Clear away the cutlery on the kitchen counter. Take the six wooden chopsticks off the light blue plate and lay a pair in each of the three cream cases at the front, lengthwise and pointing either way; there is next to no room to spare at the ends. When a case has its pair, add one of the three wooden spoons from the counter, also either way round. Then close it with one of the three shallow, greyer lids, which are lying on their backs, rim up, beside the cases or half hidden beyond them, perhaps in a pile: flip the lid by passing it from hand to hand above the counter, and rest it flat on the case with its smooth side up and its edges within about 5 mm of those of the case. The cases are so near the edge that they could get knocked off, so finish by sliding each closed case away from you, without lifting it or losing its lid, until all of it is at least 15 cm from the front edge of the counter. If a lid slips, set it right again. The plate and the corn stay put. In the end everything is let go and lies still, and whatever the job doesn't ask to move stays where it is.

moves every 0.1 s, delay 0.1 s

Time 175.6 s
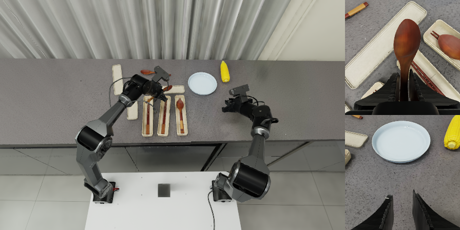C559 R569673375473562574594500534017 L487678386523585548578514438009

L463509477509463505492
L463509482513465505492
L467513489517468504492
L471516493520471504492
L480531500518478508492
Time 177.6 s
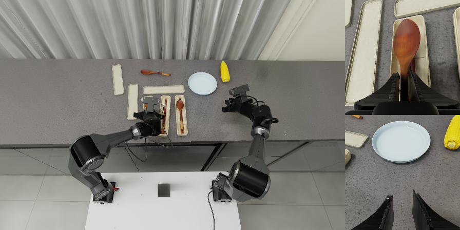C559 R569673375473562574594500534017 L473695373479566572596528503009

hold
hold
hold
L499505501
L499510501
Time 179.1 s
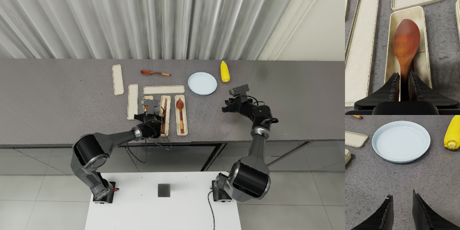C559 R569673375473562574594500534016 L472699373479566572596529502009

hold
L500500500500500500514
L500500500500500500507
hold
hold
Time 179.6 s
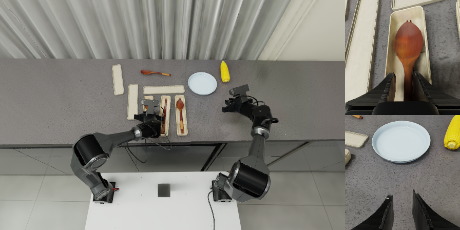C559 R569673375473562574594500534016 L472700373479566572596529502016

hold
hold
hold
L501487499
L501473499
L506467507493505498500
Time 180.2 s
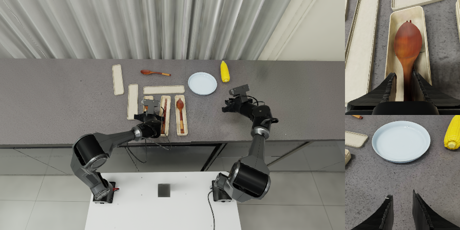C559 R569673375473562574594500534016 L473698373478566572596529502016

L509465514487509496500
L520477525481517495500
L530489531479524494500
L541495540482532492500
L547496546487536489500
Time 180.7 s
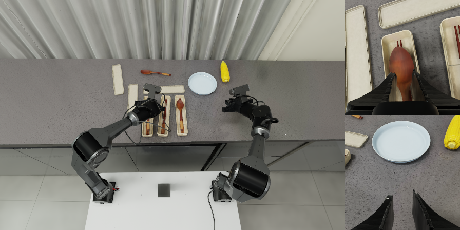C559 R569673375473562574594500534016 L478692383492584554594524476016

L549487555497539485527
L548478562505540482527
L542466570516539480518
L536457576523537478500
L524447581533533478500
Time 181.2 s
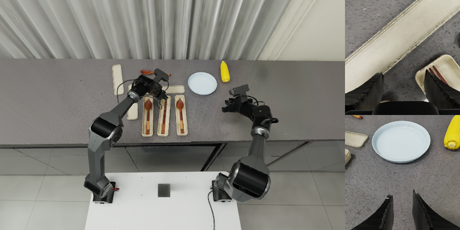C559 R569673375473562574594500534016 L489696407529586543571510431045

L513439584539530478500
L499440580543523480500
L489442576544517481500
L490463558534509484500
L494481543523504486500
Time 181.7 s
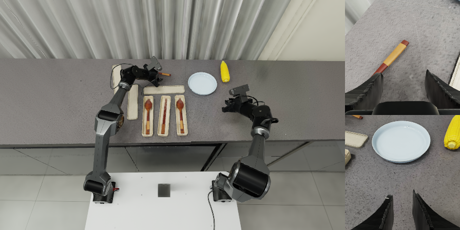C559 R569673375473562574594500534016 L485697437558562553544530416045

L501474526515499487500
L508458515512498487500
L509452509511497487500
L508453508510497488500
L508453507509496488500
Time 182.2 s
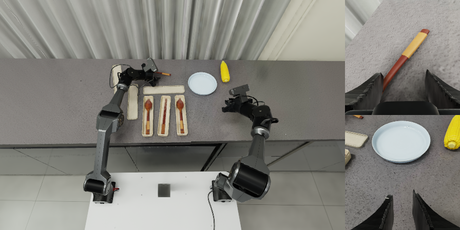C559 R569673375473562574594500534016 L483702441561558554542535416045

L508453507508496487500
L507456506507496488500
L507461503506498490500
L506468501505499492500
L505477500503500494500
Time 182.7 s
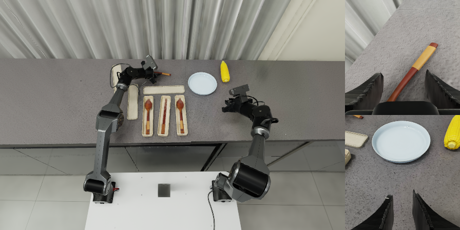C559 R569673375473562574594500534016 L484695444562550560547536420045

L504488499501500497500
L502497499
L501502499
L501502499
L501502499
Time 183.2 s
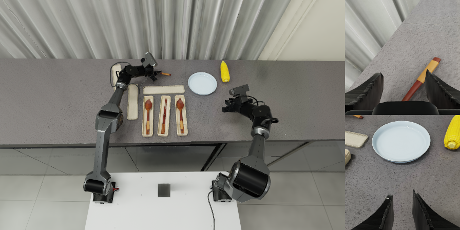C559 R569673375473562574594500534016 L485691444564547561549536421045

L501502499
L501503499
L500502499
L500502500
L500502500
hold
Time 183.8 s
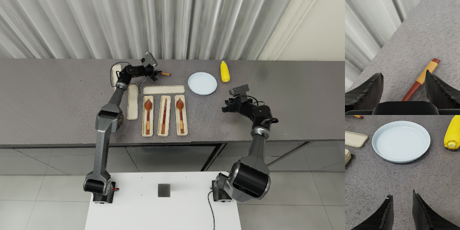C559 R569673375473562574594500534016 L485691444564547561549536421045

L500503500
L499503500
L498512504
L496522508
L495526509
L494526510
L493520510
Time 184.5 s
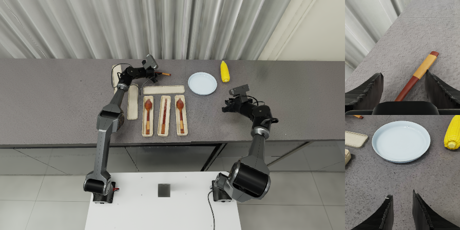C559 R569673375473562574594500534016 L486698444564549559547535419045

L492514510502498498500
L492507508502498498500
L494502506502498498500
L495502504
L495504503
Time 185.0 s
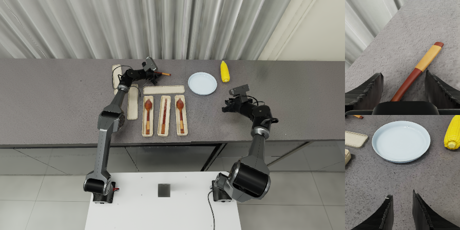C559 R569673375473562574594500534016 L485701446565547560547537420045

L495504502
L495505502
L496503502
L497501502
hold
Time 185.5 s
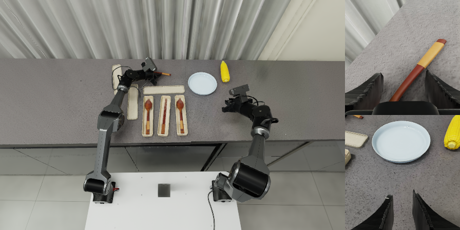C559 R569673375473562574594500534016 L484702447564547561549536421045

hold
hold
hold
hold
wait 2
L501500500500500500494
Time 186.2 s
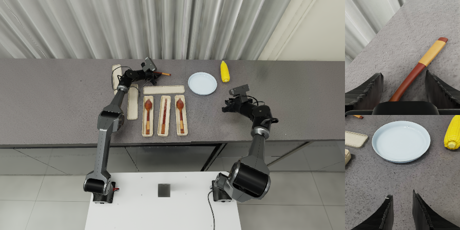C559 R569673375473562574594500534016 L484702447564547561549536421045

L501501500500500500494
L500502500500500500487
L500502500500500500490
L500503501500500501487
L499504501500500501491
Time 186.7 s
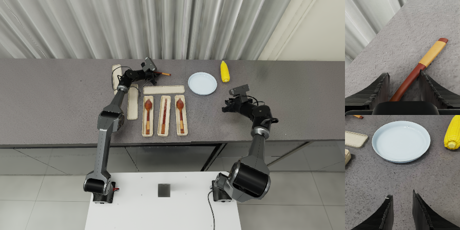C559 R569673375473562574594500534016 L484702447564547561549536421027

L499504501500500501489
L499504500500500501492
L500504500499500501489
L500506499499501501492
L500506499499501501488
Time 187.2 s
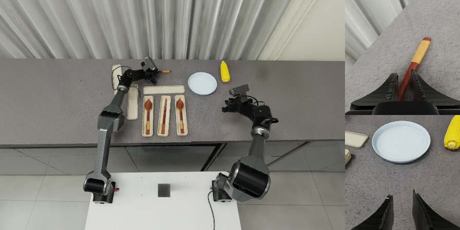C559 R569673375473562574594500534016 L484701448564546562550536421008

L500507498499501501492
L503495493
L507483489
L509474486
L509465486
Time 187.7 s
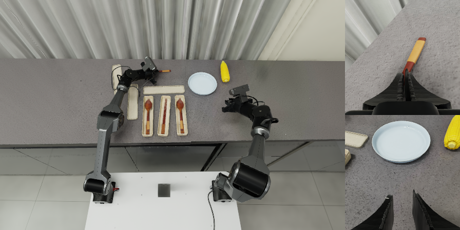C559 R569673375473562574594500534016 L484700446563548561550535421000

L509468489
L507476493
L505486496
L503491498
L503491498
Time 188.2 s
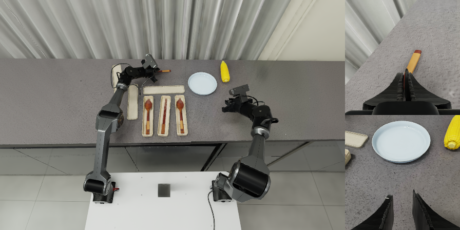C559 R569673375473562574594500534016 L485694444564548560549535420000

L503491498
L503490498
L503492499
L501495500
hold
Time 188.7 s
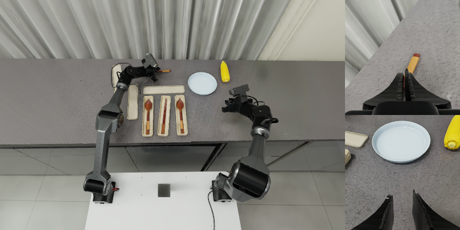C559 R569673375473562574594500534016 L486692443564547560549535420000

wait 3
L486501502494496497517
L474503503489492495517
L461506503483488492536
L450506505480484491525
L448509504479484491533
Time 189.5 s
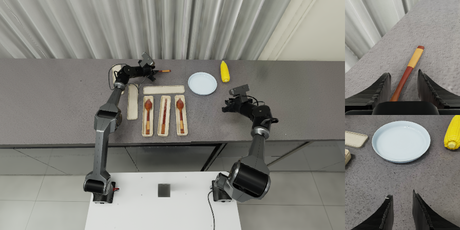C559 R569673375473562574594500534016 L480693444562551560558523421034

L451511503478484491522
L467515502485490494513
L481522501491494496500
L491529502495498499500
L498531501
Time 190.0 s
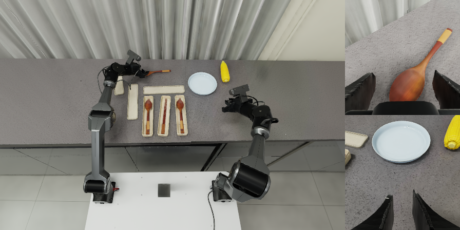C559 R569673375473562574594500534016 L464697445556559558572501431063

L499520502
L499514502
L502510497
L506510492
L509508488
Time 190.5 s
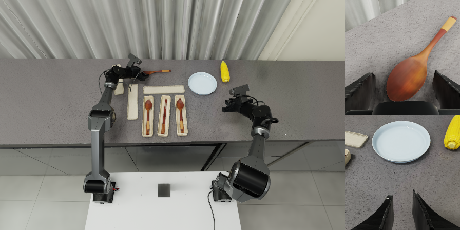C559 R569673375473562574594500534016 L464702443555560558573499431063

L511503486
L512501485
L511502485
L511504484
L512505483
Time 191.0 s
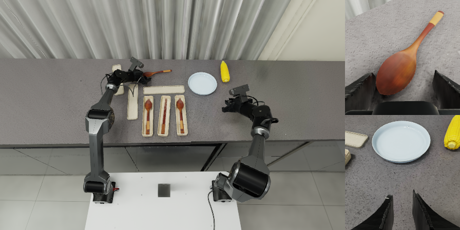C559 R569673375473562574594500534016 L468702438555559558573500431063

L512506483499501500495
L512506483499501500495
L508507488
L505507493
L501495497499501500505
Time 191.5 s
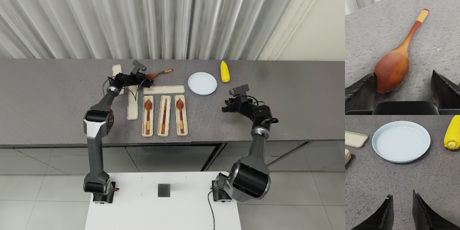C559 R569673375473562574594500534016 L472701432555559559572501431059

L498482498498500500505
L511482502503505506500
L524485506508511514500
L534493509512515520500
L539503510511517522500
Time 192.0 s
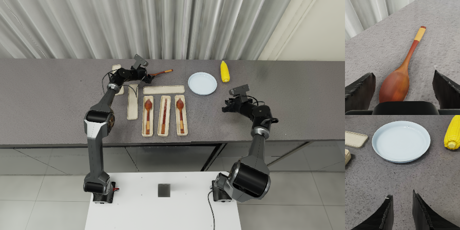C559 R569673375473562574594500534016 L475691435554557561568512428063

L533509510509514521500
L525509510508512518500
L513510507505506512460
L504511505502503507460
L499511504500500503475
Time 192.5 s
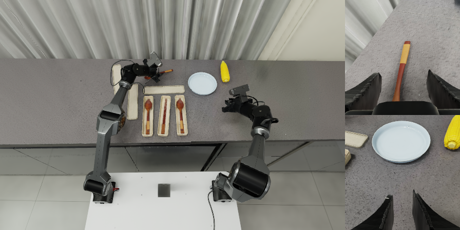C559 R569673375473562574594500534016 L487690437552562558548535420030

L498509504500499502494
L497508504
L497508504
L498508504
L498507504
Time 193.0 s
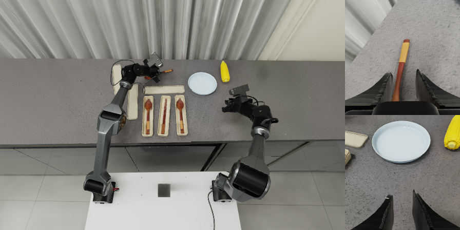C559 R569673375473562574594500534016 L487691437552563558548535419024

L499505503
L499501503
L500499502
L500498501
L500498500
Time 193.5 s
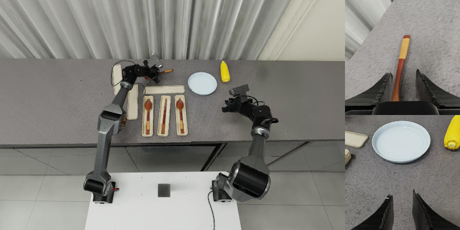C559 R569673375473562574594500534016 L487693438551564558548535420024

hold
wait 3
L500502504501500499500
L499505509502500497500
L499508513503500496500
L500511516503500494500
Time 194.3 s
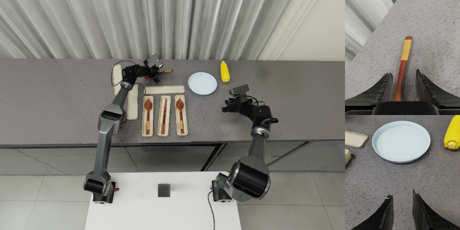C559 R569673375473562574594500534016 L487694440552562559548536420024

L497515515503500496500
L494517513502500497500
L493517511
L494517509
L496511506
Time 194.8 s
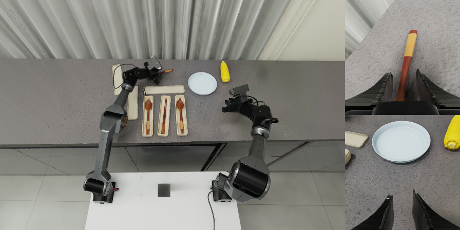C559 R569673375473562574594500534016 L486702444554559560549536421024

L497504504
L498499502
L498500502
L497500502
L497501502
